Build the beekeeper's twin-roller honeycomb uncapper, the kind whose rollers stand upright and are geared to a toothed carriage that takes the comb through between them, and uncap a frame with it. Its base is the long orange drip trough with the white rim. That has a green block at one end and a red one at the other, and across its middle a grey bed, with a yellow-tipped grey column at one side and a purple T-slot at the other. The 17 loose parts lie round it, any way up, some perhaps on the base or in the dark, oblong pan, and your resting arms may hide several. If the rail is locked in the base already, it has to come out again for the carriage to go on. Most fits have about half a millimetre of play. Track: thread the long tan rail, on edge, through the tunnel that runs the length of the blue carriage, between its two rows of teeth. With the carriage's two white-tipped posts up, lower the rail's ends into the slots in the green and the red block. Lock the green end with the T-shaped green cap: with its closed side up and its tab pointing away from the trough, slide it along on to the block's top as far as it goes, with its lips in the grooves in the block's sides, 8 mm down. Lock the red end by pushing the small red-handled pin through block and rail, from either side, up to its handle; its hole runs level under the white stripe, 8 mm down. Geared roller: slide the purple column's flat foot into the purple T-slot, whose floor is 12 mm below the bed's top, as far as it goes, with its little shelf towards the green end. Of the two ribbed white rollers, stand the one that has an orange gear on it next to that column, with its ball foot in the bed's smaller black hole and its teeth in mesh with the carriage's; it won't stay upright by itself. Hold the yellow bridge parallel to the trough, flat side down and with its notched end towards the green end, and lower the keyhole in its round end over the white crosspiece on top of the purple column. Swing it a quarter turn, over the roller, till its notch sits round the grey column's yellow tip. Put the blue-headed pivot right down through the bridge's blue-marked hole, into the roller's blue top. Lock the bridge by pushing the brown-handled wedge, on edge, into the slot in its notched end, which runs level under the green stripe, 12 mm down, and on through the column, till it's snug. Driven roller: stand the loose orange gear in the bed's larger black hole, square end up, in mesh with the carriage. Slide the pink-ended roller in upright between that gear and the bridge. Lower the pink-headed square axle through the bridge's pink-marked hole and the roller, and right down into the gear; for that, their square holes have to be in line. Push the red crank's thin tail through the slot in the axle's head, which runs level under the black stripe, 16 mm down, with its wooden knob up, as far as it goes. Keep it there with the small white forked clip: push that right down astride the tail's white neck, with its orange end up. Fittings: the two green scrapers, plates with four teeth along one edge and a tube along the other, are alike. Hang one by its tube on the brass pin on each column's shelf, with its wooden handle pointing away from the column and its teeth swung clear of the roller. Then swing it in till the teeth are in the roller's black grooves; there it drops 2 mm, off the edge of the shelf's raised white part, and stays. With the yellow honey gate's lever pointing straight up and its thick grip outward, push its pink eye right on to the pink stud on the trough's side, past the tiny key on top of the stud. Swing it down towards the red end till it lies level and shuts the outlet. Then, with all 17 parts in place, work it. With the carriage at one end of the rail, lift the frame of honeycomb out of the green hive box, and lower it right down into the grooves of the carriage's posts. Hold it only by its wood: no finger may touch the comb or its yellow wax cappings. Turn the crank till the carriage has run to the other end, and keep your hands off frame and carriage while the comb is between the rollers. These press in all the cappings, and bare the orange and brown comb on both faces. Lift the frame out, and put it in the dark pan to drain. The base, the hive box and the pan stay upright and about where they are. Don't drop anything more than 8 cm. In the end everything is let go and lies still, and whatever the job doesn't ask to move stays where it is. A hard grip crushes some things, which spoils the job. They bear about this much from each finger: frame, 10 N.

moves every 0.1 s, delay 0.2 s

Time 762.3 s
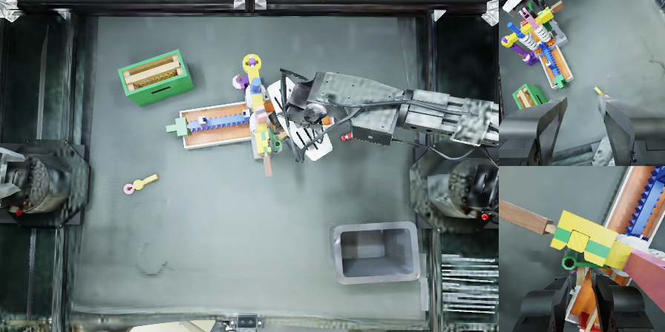C586 R514649274487599493450499587021 L420596254568573503528470591032

R502486501
R504472501
R513462510500503498500
R521460519501506497500
R528475525502509495500
R531490527502511493500
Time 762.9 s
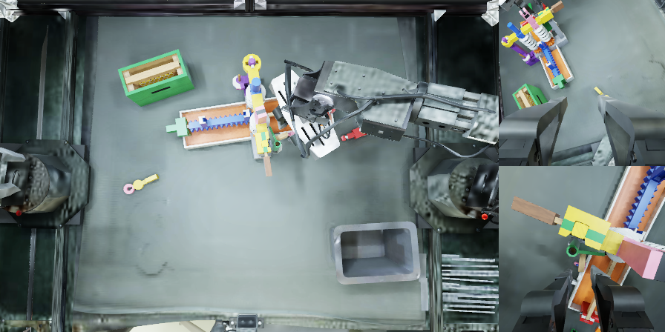C586 R518640276490599493452502588021 L420596254568573503528470591032

R531499526502511493500
R534504523501510492508
R537508520500510491508
R536509519500511491505
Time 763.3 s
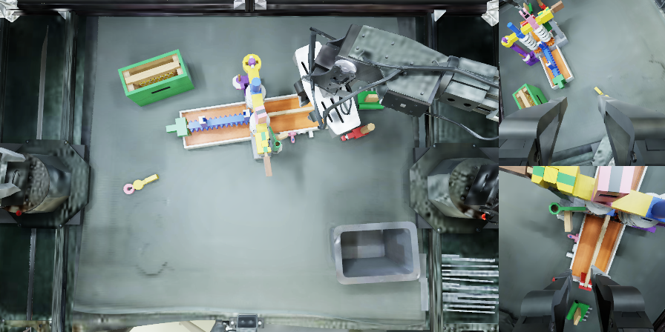C586 R527639286497600495463503593024 L420596254568573503528470591032

R537511518500511491505
R539511517501511491500
R539511516501511491500
R539512513500511491500
